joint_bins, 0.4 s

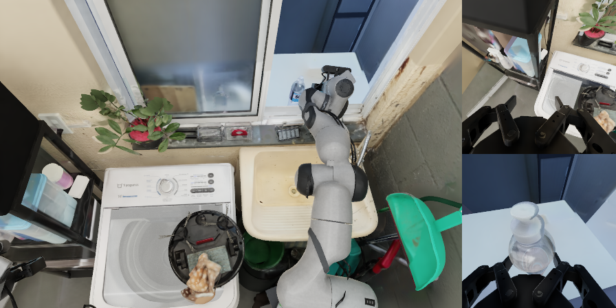R joints -29 73 -9 -44 21 158 -16, 795 -862 320, 58 -34 -74, -51 -86 -1, 88. L joints 5 -63 6 -161 1 125 8, 348 390 591, 46 0 -89, 0 -100 0, 88. Camera 51 -84 1406, 45 -17 -88, -35 -93 0

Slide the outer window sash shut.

129 68 137 46 130 150 115 255 128 128 128 128 128 128 128 255
